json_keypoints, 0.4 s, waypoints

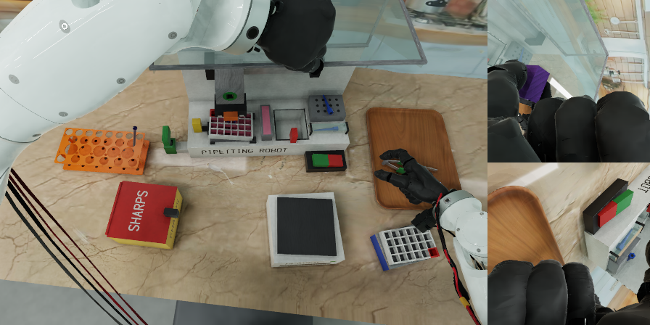R 476 -291 74, 20 90 -38, -80 37 47, 69, tips -53 -97 187, -34 -191 208, -24 -119 108, -11 -113 98, 0 -120 88. L 512 -30 416, 63 7 -78, 11 -99 0, 12, tips -33 139 200, -27 154 190, -32 128 106, -16 126 95, -5 130 83. Camera 164 13 777, 41 3 -91, 9 -100 1
{"right": {"points": [452.4, -398.9, 120.1, 511.9, -307.2, 53.4, 440.6, -274.0, 94.8], "thumb": [-53.2, -97.1, 187.5], "index": [-34.1, -190.9, 207.7], "middle": [-24.1, -118.9, 108.3], "ring": [-11.1, -113.3, 98.3], "little": [-0.1, -120.2, 88.3]}, "left": {"points": [437.1, -38.2, 509.3, 514.0, -45.3, 416.1, 510.4, -13.9, 416.1], "thumb": [-33.3, 138.7, 199.5], "index": [-27.5, 153.7, 189.8], "middle": [-32.1, 128.0, 105.6], "ring": [-15.7, 125.8, 94.9], "little": [-5.3, 130.1, 83.0]}}

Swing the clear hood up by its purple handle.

{"right": {"points": [452.4, -398.7, 119.8, 511.7, -306.9, 53.3, 440.7, -273.9, 94.5], "thumb": [-53.3, -97.1, 187.5]}, "left": {"points": [448.5, -37.2, 519.9, 524.5, -38.0, 426.5, 522.1, -18.1, 426.5], "thumb": [-33.4, 139.0, 199.2], "index": [-27.6, 153.9, 189.9]}}
